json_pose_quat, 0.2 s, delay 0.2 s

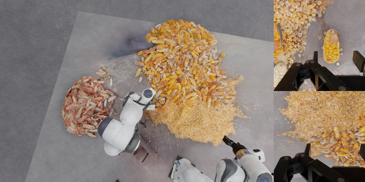R 348 -352 383, 45 0 -89, -1 100 0, 88. L 344 298 70, 0 1 -100, -47 88 0, 66. Camera 136 268 1374, 19 11 -98, 50 -87 0
{"right": {"position": [0.348, -0.352, 0.383], "rotation": [0.230, -0.003, 0.973, 0.001], "gripper": 0.088}, "left": {"position": [0.344, 0.298, 0.070], "rotation": [0.002, -0.244, 0.970, 0.002], "gripper": 0.066}}

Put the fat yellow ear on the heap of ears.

{"left": {"position": [0.352, 0.300, 0.041], "rotation": [0.002, -0.243, 0.970, 0.002]}}
